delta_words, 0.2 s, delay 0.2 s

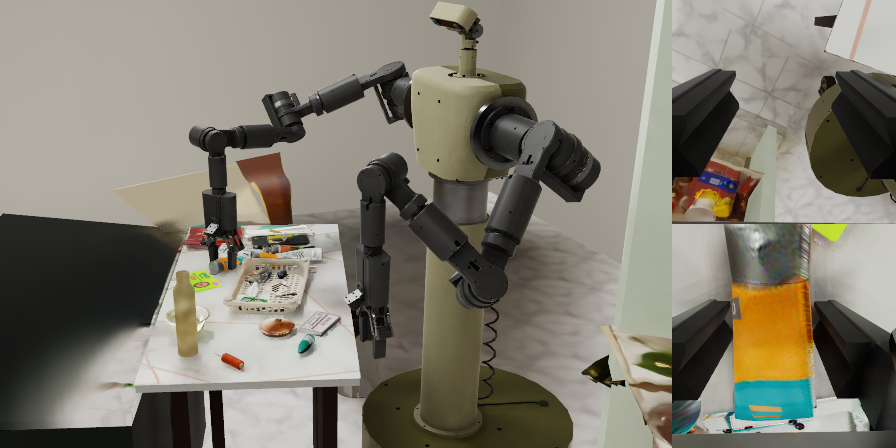R -307 838 1988, 1 100 0, -88 0 48, 47. L 72 755 1378, 1 100 4, -34 -4 94, 53. Camera 853, 0 34 94, 100 0 0

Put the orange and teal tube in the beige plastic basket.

R left 4 up 2 near 4 tipaway 0 close 6 L right 0 open 2
